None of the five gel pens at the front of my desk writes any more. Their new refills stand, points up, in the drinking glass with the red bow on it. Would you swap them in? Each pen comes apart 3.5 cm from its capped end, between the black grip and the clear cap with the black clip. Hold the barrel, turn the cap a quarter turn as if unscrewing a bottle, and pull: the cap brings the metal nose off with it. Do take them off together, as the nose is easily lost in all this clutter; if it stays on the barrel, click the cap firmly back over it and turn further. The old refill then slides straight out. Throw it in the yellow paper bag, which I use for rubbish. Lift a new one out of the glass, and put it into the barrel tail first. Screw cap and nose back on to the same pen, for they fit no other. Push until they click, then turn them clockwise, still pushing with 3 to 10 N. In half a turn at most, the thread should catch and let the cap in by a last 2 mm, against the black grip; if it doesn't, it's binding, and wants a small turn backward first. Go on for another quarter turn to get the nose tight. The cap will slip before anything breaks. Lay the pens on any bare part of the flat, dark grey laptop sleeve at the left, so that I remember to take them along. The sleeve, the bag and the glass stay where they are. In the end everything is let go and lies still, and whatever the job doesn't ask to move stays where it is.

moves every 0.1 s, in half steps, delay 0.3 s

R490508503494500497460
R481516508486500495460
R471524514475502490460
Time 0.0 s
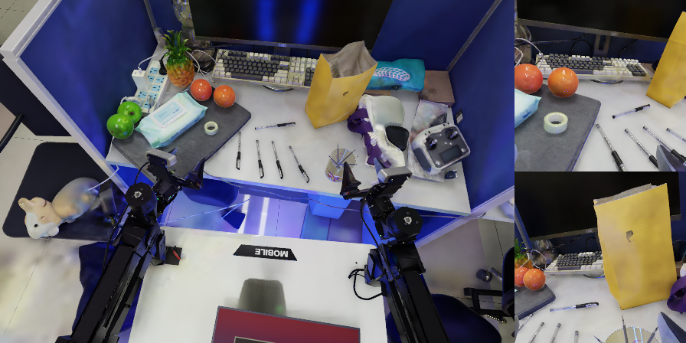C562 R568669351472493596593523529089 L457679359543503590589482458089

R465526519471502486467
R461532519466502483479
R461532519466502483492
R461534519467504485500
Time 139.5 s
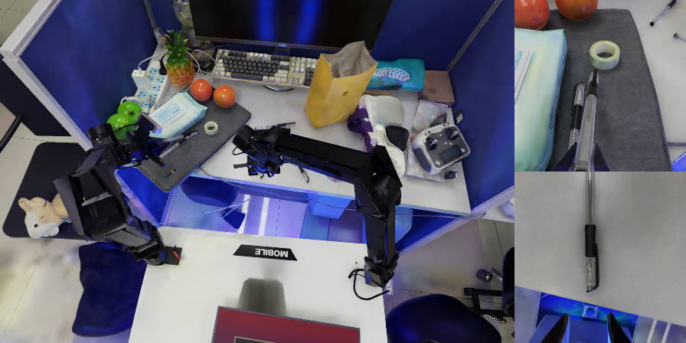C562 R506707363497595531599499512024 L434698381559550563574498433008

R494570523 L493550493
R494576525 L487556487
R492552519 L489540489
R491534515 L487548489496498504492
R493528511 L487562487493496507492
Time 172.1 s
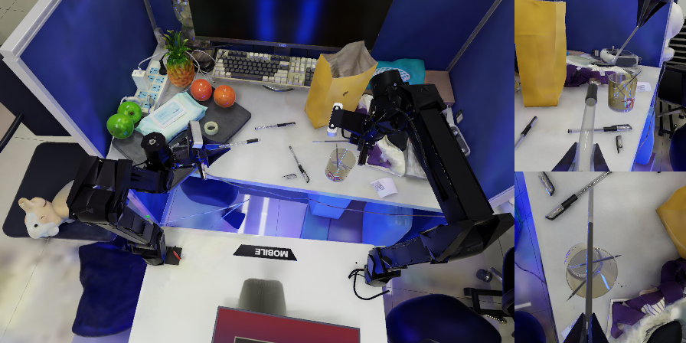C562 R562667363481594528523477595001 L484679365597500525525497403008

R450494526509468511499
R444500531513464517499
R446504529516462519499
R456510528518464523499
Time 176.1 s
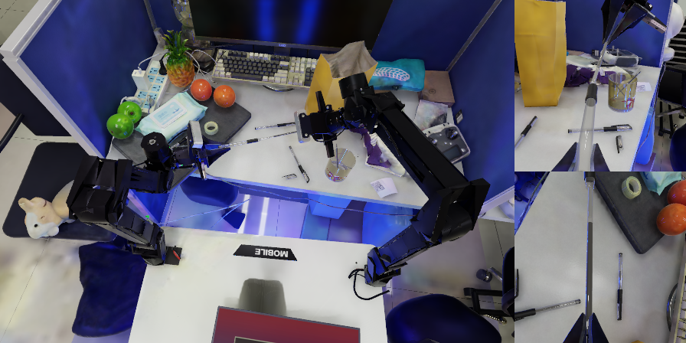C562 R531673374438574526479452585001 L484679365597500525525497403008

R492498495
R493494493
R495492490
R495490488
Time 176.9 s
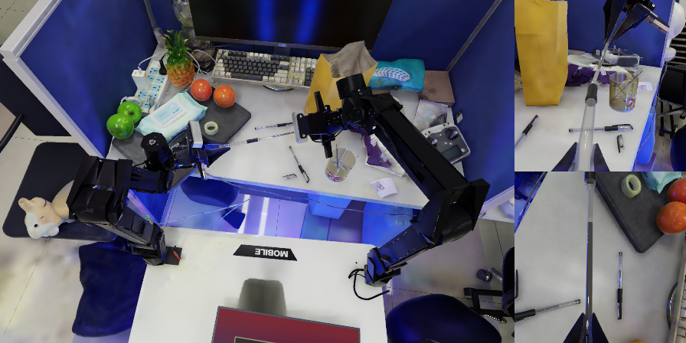C562 R531673374439575527480452586001 L483679365597500525525497403008

R492496495
R492496495
R492496495
R492496495
R492496495
R492496495
R492496495
R494496495
R498496496
R504498498
R510500501
R514500503
R517502507
R517502507 L498502502
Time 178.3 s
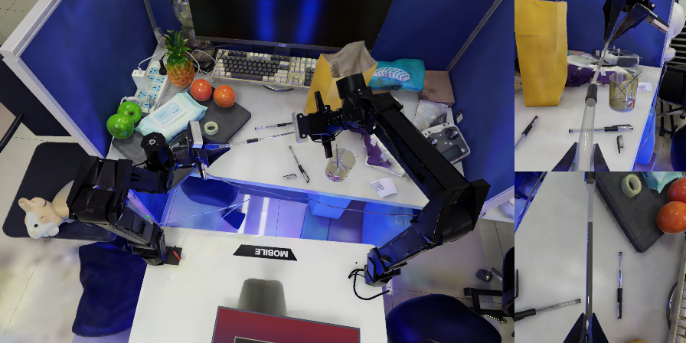C562 R531673374439574527480452586001 L484679365597499525525498403008

R517502509 L496502504
R517502509 L496502502
R517502509 L498502502
R517504509
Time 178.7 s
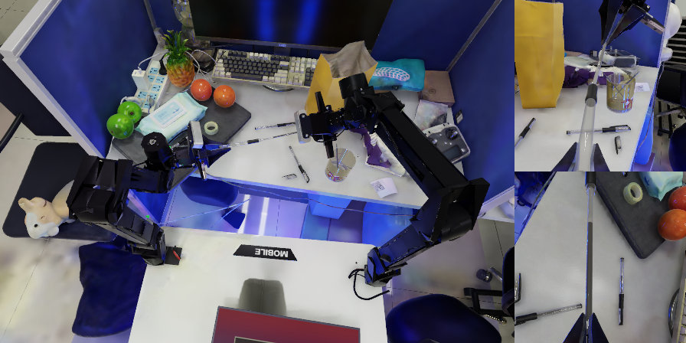C562 R531673373436573524478453585001 L484679365597499524524498403008

R517504509 L498504502
R513502507
R508504505
R506502503
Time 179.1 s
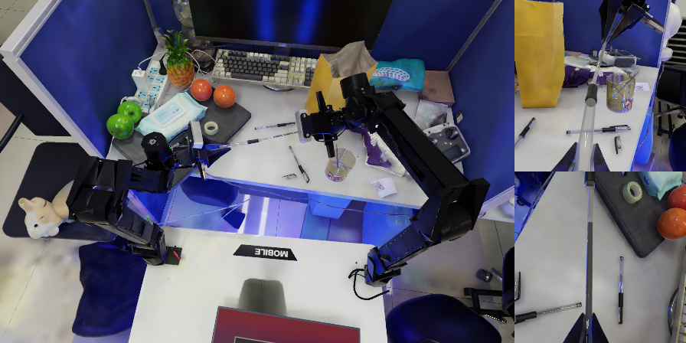C562 R532673373436573524479453585001 L484679365597499524524498403008

R504502502
hold
hold
hold
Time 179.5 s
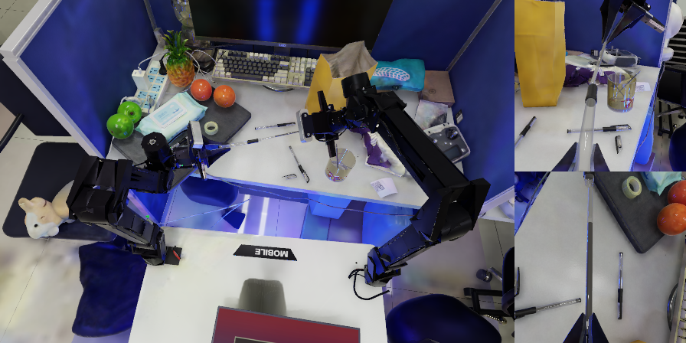C562 R533673374437574525479453586001 L484679365597500524524497403008

R496500498
R492502495
R494500497
R496498498
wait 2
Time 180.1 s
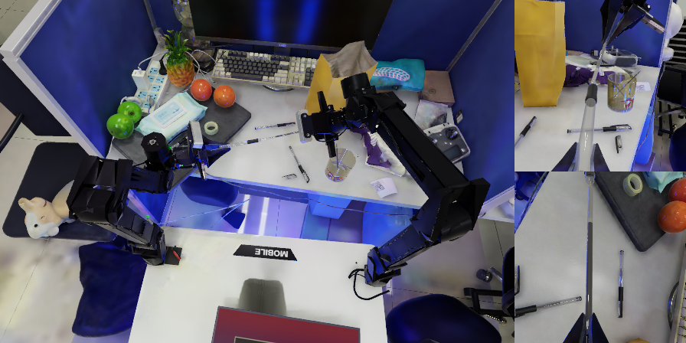C562 R533674374438574525479453586001 L484679365597500524524497403008

hold
R494496499
R490496497
R488496497
R490498497
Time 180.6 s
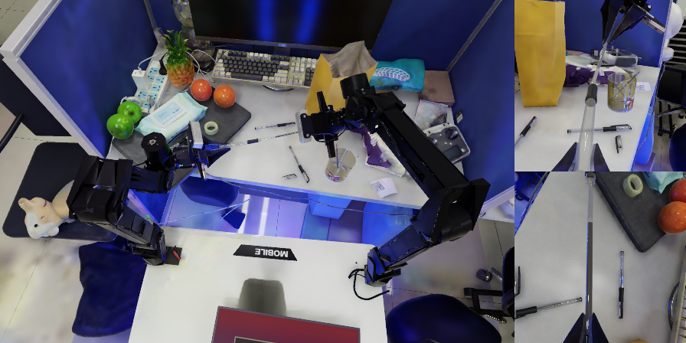C562 R532673374438574526479453586001 L484679365597500524524497403008

R494496499
R498494498
R500492498
R500492496
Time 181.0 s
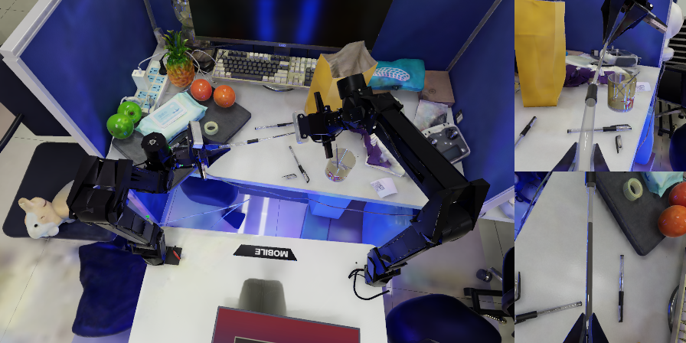C562 R530673373438574526479453586001 L484679365597500524524497403008

R498496496
R496498498
R496500498
R496498498
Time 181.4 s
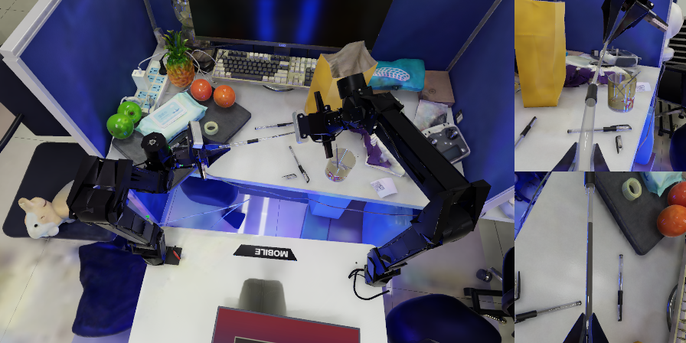C562 R531672373438574526479452585001 L484679365597499524524498403008

R496498498
R496498498
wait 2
R496502500498496504499
R494504502499494508499
R492510505497490516499
R493516507496486520499
R489518509494484525499
R489520509494484525499
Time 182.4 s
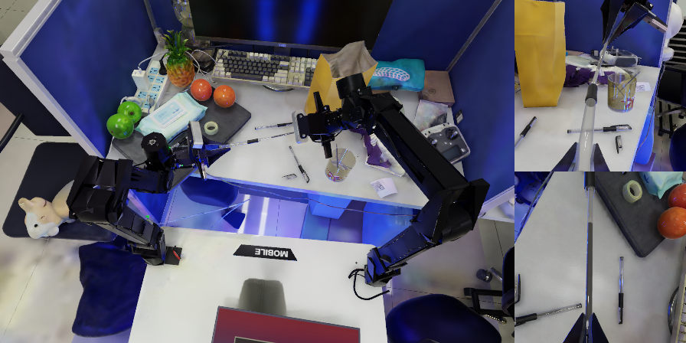C562 R530673373437573525479453586001 L484679365597499524524498403008

R485520507496484524499
R483520507496486524499
R478516504498488522499
R476514502498490518499
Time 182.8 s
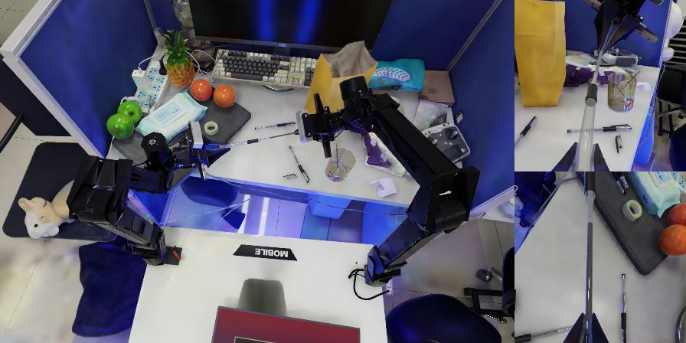C562 R529677375426565517479453586001 L484679365597500524524497403008

R463506495499492510499
R453500490499496506499
R438498483
R434500483
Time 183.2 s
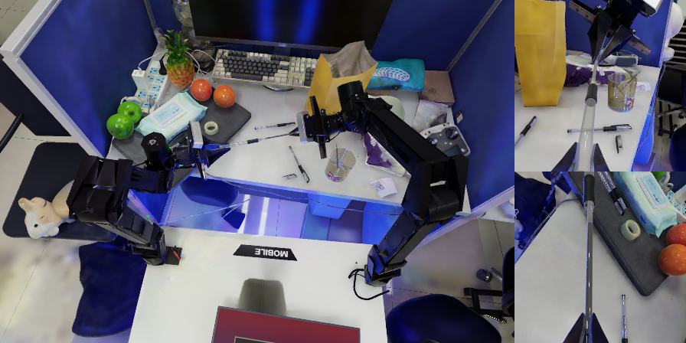C562 R525680376418556511479452585001 L484679365597500525525497403008

R443498487
R455500490
R474500496
R484500499
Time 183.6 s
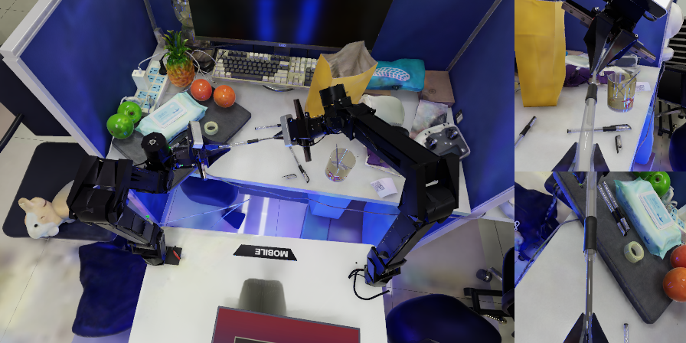C562 R513680373416554509478452585001 L484679365597500524524497403008

R494502502
hold
R502502502500502498514
R502502502500502498514
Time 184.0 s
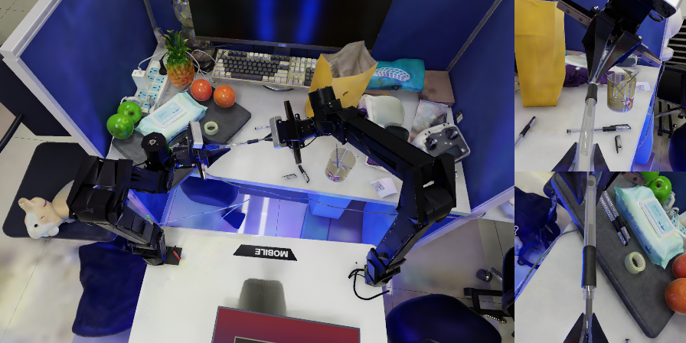C562 R507679371416554509478453585001 L484679365597500524524497403008

R502502502500502498510
hold
hold
hold
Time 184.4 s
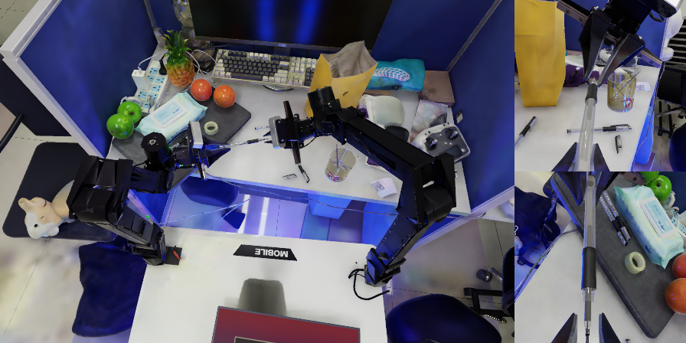C562 R507679371417555509479453585014 L484679365597500524524497403008

hold
R525502506
R549502512
R569506506495500490509
R574510492491500483509
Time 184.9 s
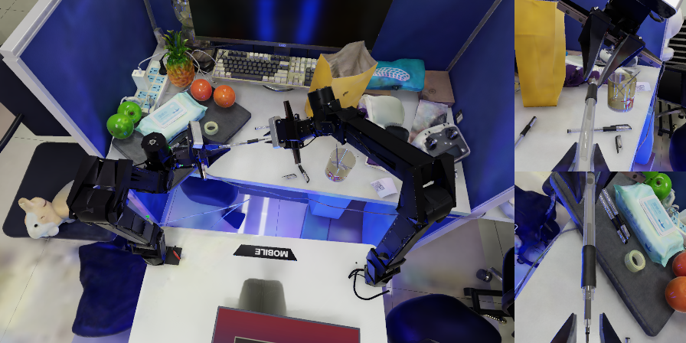C562 R508680372417555510479453586014 L484679365597500524524497403008

R557510485491500483506
R550518476486502475500
R552524474483504467500
R554536469479506462500 L500500500459500489492
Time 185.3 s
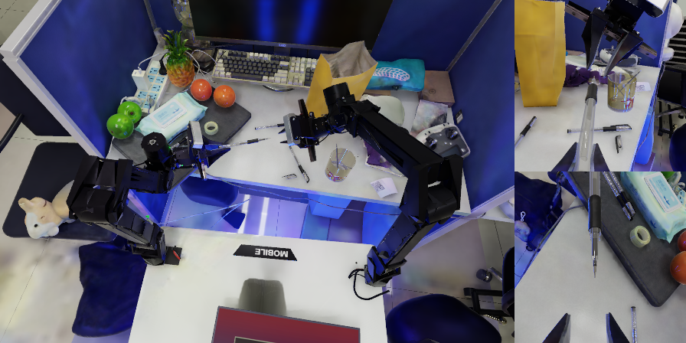C562 R520681373421561509478458588022 L484679365597500524524497403008

R552544472479508460500 L500500500416500479492
R540560477479508460500 L500500500389500471492
R533574483477508460500 L500498500383500470492
R519552488484504475500 L500498500424500480492
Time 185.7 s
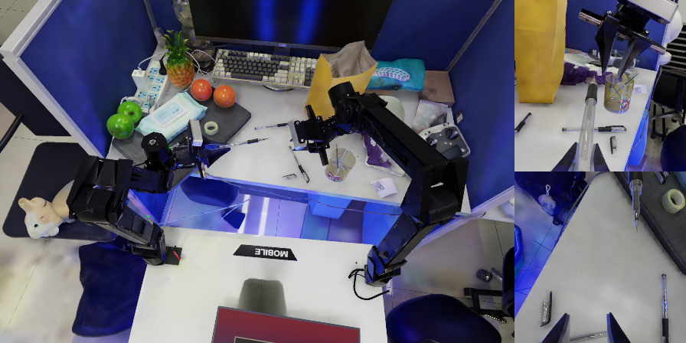C562 R529685368435576505474472592023 L484679365597500524524483404008

R511546493486504481500 L500498500441500485492
R504546496489504483500 L500498500445500487492
R503554494486504481500 L500498502445500485492
R504544496491504483500 L500498502453500488492
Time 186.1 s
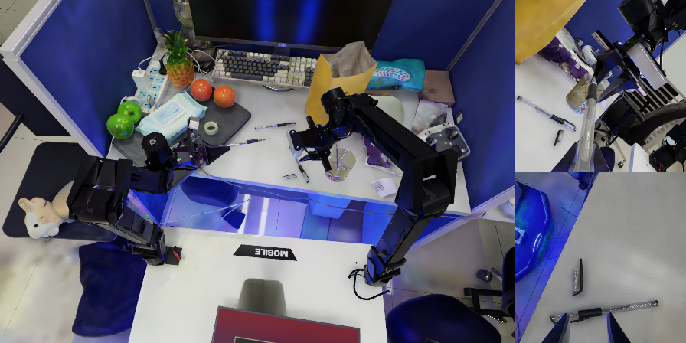C562 R534695366452588498473487595023 L484679364597500525517430431008

R504532498493502487500 L500496502465500491492
R504526498493502491500 L500496500465500491492
R504522498493502493500 L500496500463500489492
R502522498495502492500 L500498500463500489492
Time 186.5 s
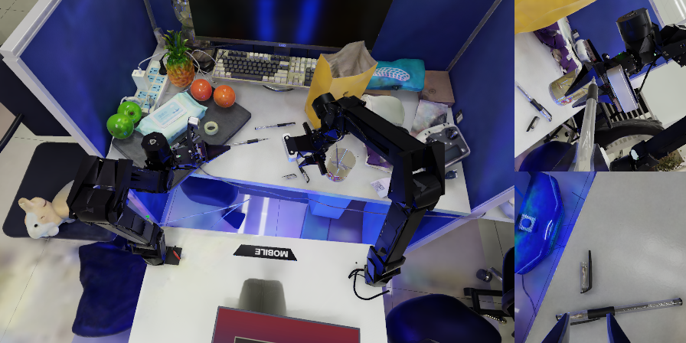C562 R535703365462592494474496596023 L484679364597500525511410458008

R502520496495500492500 L500498500465500491492
R502520498495500492500 L500498500465500491492
R502520498493502493500 L500498500465500491492
R502516496496502494500 L500498502473500492492
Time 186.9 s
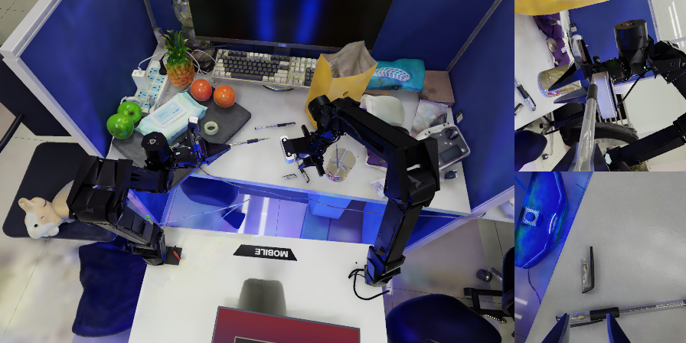C562 R535706365466594492475499597023 L484678364597500525505402480008

R503510494 L500498502445500485492
R504506496 L500498500412500477492
R504506496 L500498500391500471492
R502506496 L500498500383500470492
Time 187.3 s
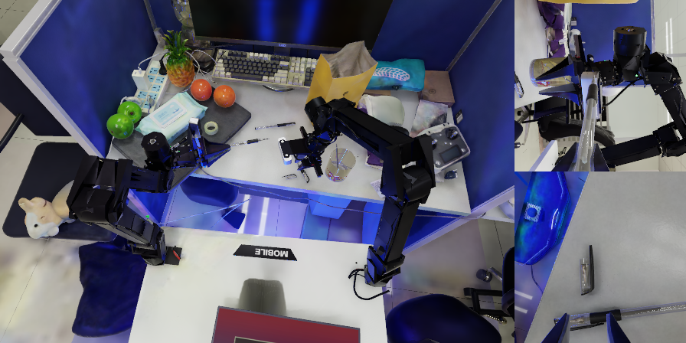C562 R535708366469594491476501597023 L484678364597500525499400504008

R502506496 L498498502424500480492
R502504496 L498498502465500491492
R502504498 L500498500492500499492
hold
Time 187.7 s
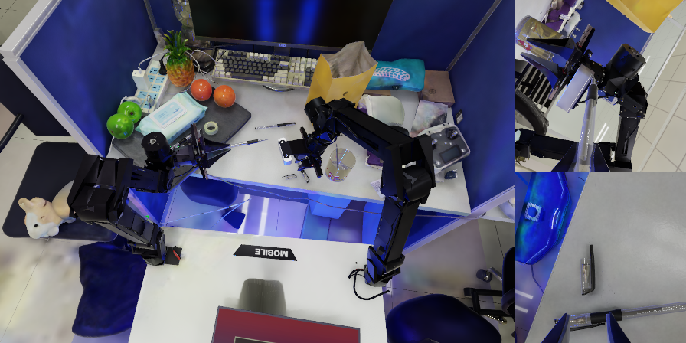C562 R535709365469595491476501597023 L484678365597500526484422561008

hold
hold
hold
hold
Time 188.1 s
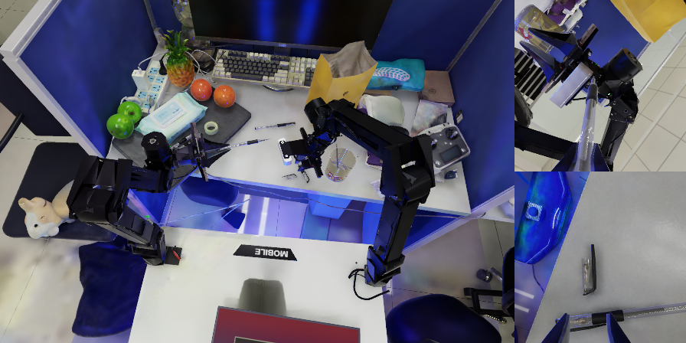C562 R535709365469595490476502597023 L484677365597501526483425564008

hold
R492518495500498500500
R483538489500496500500
R473558488500494500500
R471564492
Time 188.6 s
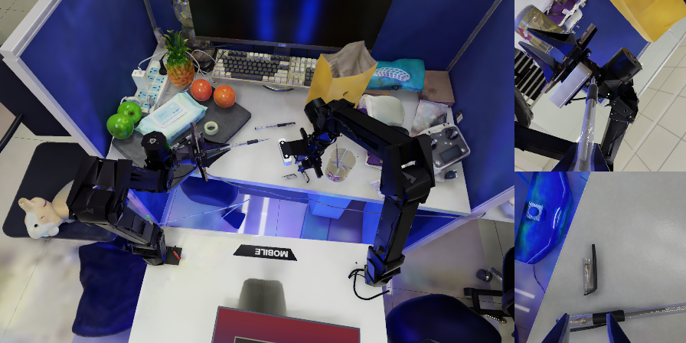C562 R535710365469595490476503597023 L484677365597501526483425564008

R476550500
R482534503
R491514507
R494504504
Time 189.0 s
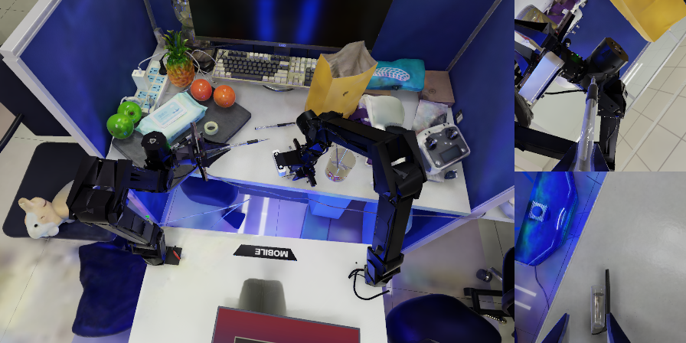C562 R531720362470595487473504596023 L484677365597501526483425564008

R496500504502500502476
R496500504502500502476
R498500502502500500487
R498500502500500500487
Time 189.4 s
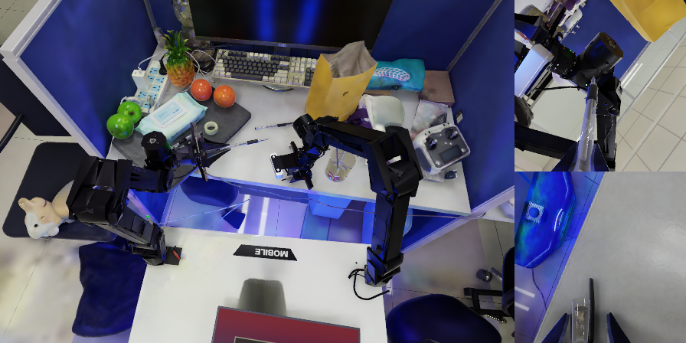C562 R530723362470595488473503596018 L484677365597501526483425564008

R498500502500500500487
R504480504502500502490
R510460505
R510430505516500505490
R506410505529500508490
R500410504535500511490
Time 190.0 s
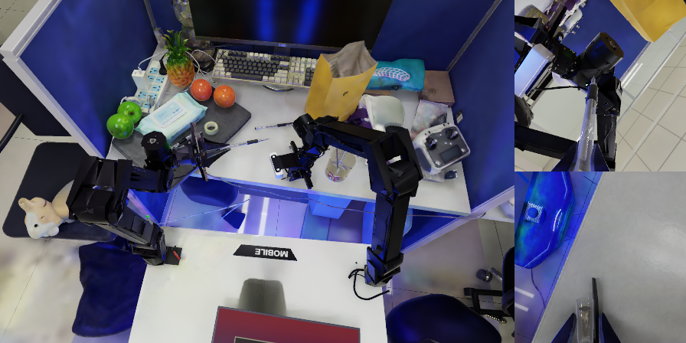C562 R530721362470595489473503596013 L484677365597501526483425564008

R494420504537502511490
R490426505539502511490
R489424509539502513490
R482416522539504513490
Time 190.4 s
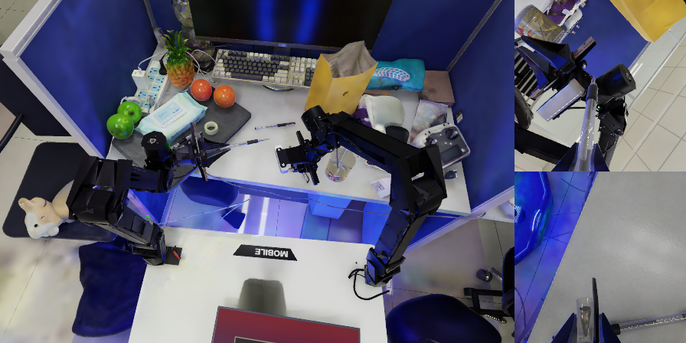C562 R531707363465594505474485595013 L484677365597501526483425564008

R477408532539504513490
R464414553527502510490
R454420572516502505490
R462454549506502501490
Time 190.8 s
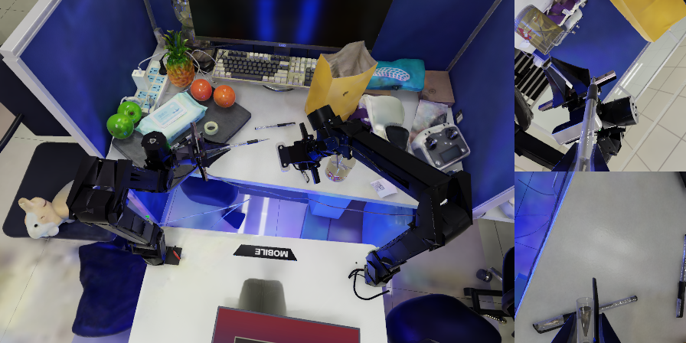C562 R529694365459587526476462589013 L484677365597501526483425564008

R477484514
R486494501
R484490503
R484488505
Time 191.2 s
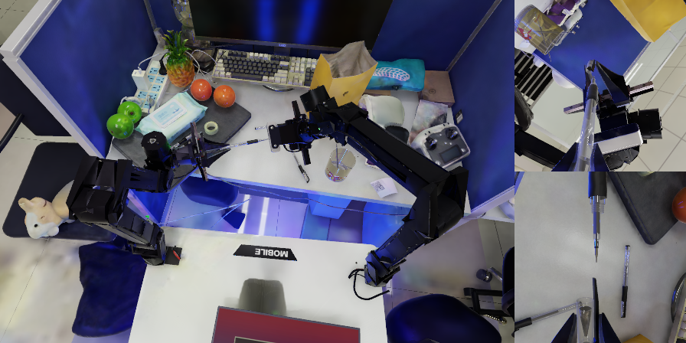C562 R521683374456583535478452585013 L484677365597501526483425564008

R484490505
R488490505
R494492504
R498492504
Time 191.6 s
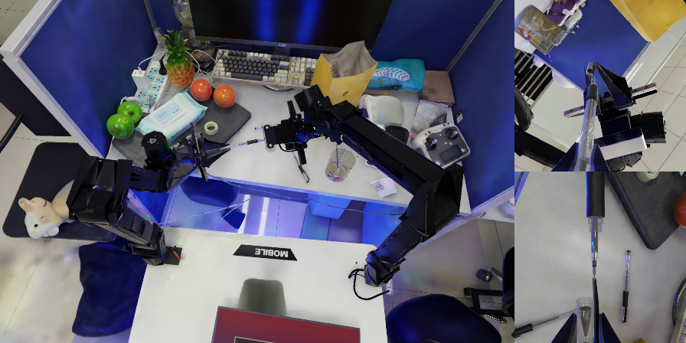C562 R518682374457583534478453585013 L484677365597501526483425564008

R500494504
R500494504
R500494504
R500494502
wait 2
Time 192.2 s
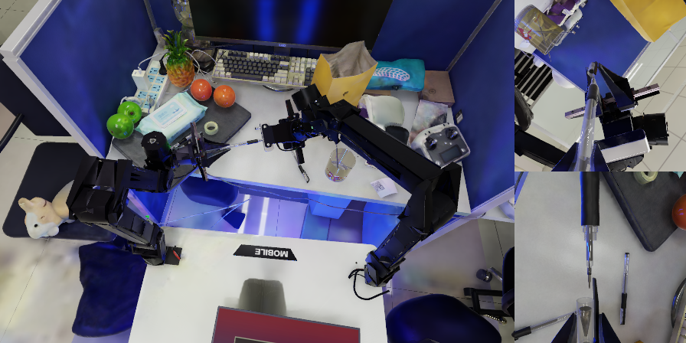C562 R517682375457583535478453585013 L484677365597501526483425564008

hold
R498496500
R496494500502500498490
R496494500
hold
R494504497
R488504495
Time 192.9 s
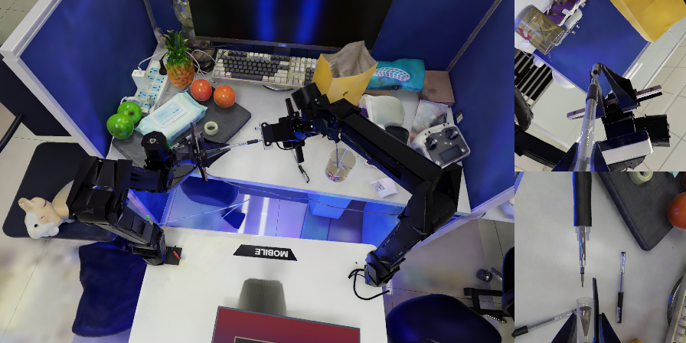C562 R517681375457583536478452585013 L484677365597501526483425564008

R481504494
R482506496
R488506497
R488504497
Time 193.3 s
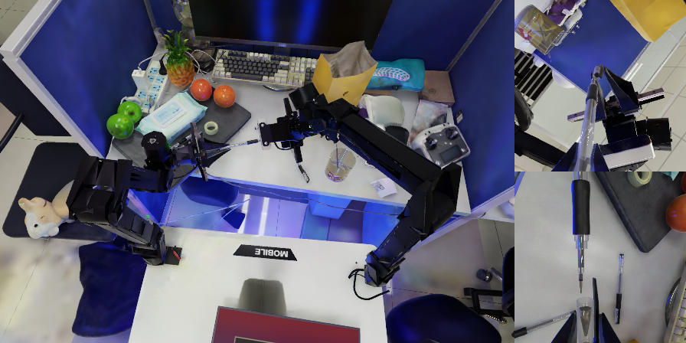C562 R516680375457583536478452585013 L484677365597501526483425564008

R486502497
R484504495
R488506497
R492504499
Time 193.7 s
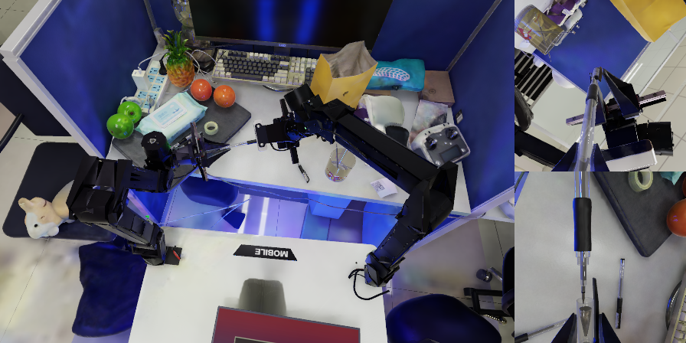C562 R513680374457583536478452585013 L484677365597501526483425564008

R496502500
R496502500
R496504500
R498504500
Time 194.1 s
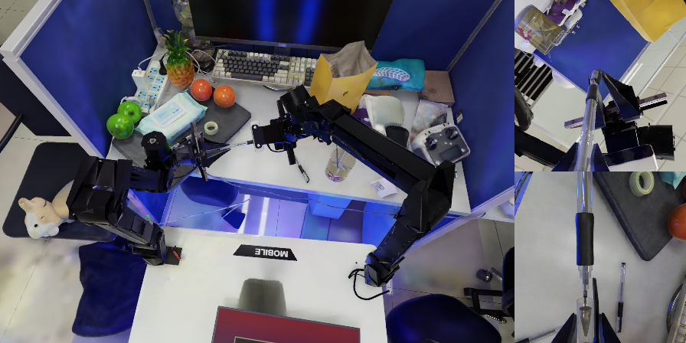C562 R512680373457583536478452585013 L484677365597501526483425564008

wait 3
R500502502
R502504502
hold
hold
R500500498
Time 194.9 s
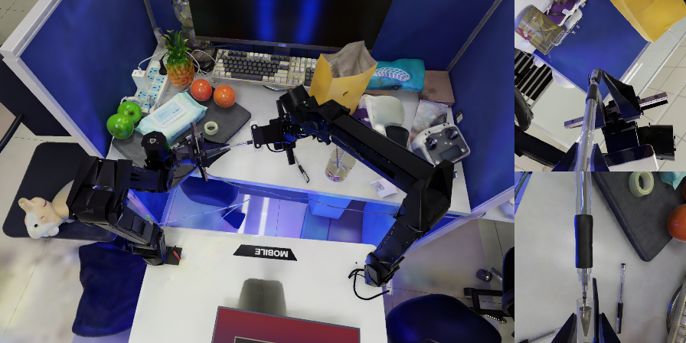C562 R511681374458583536478452585013 L484677365597501526483425564008

R498500498
R494502499
R492500497
R490500497
R488496499
R490496499
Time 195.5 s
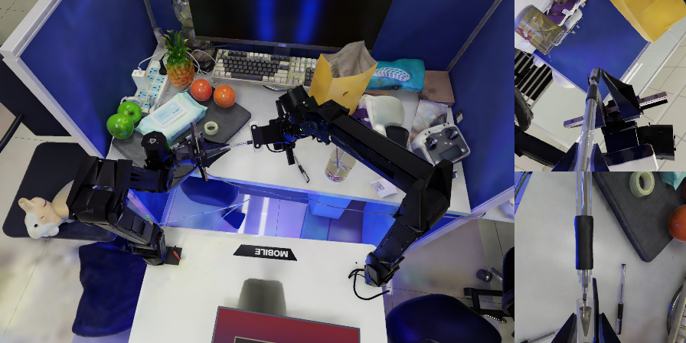C562 R511681373458583536478452585013 L484677365597501526483425564008

R490498497
R492498497
R492498497
R494498497
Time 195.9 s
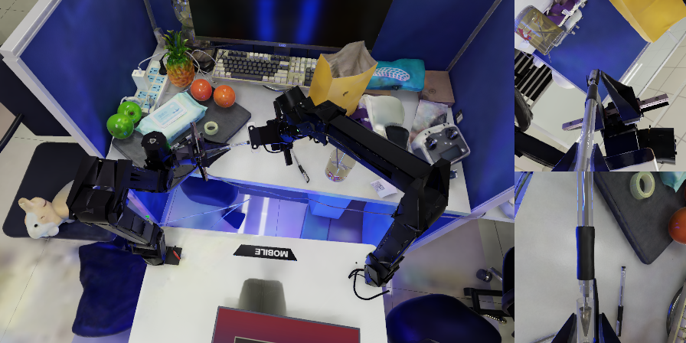C562 R510681373458583536478452585013 L484677365597501526483425564008

R496500496
R496500498
R496500498
hold
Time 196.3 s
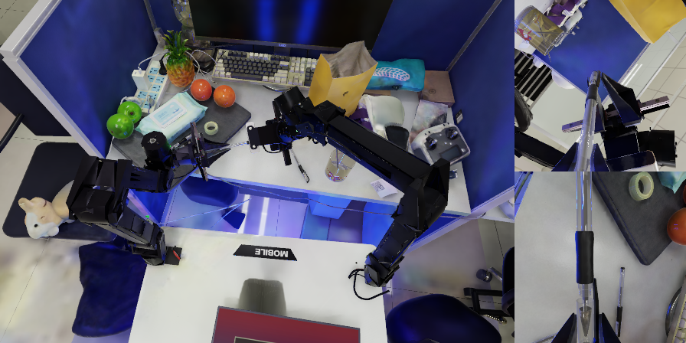C562 R509681373458583536478452585013 L484677365597501526483425564008

hold
hold
R496498498
R492498497
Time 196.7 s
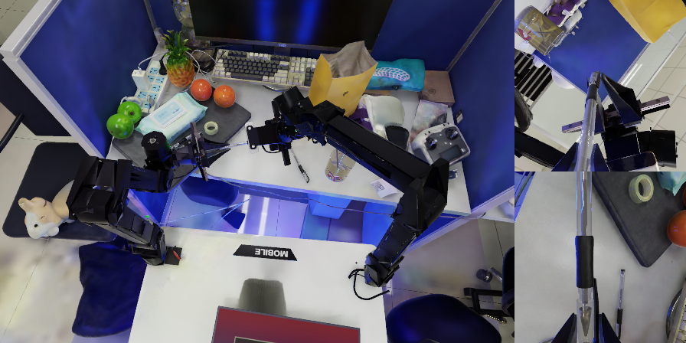C562 R508681373457583536478452585013 L484677365597501526483425564008

R479494490498496504490
R464490483497490510490
R450486474495484516490
R435482467496480522490
R437482467496480522490
